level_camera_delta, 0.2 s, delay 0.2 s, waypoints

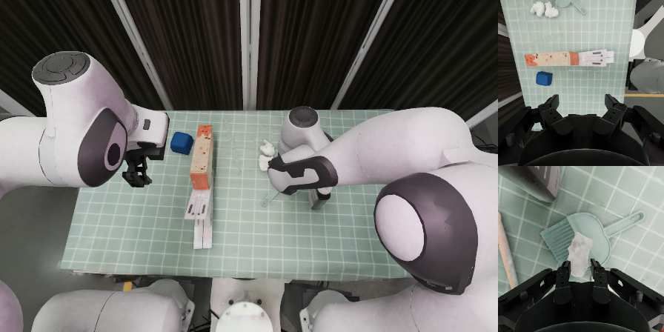R 130 869 345, 0 100 0, -94 0 -34, 35. L -237 594 246, 0 100 1, -3 1 -100, 85. Camera 907, 0 93 37, 100 0 0

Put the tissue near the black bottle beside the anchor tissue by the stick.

R499457512500510499465
